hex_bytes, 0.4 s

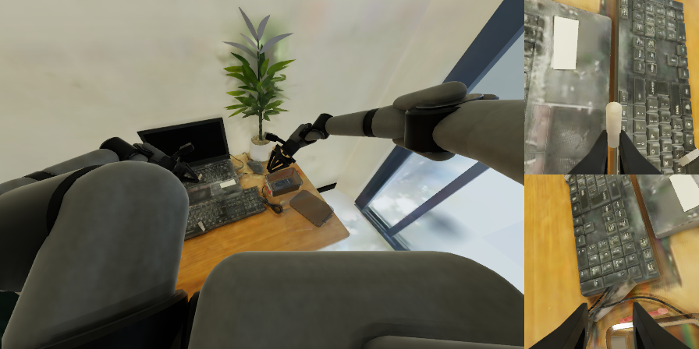R 33 424 442, -67 64 -38, -17 36 92, 29. L -257 447 405, 69 73 2, 37 -33 -87, 7. Base. Camera 569, 0 72 70, 100 0 0

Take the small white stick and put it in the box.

85F7D381487C9BE8A9AB197A910904768A15747FFF800800800
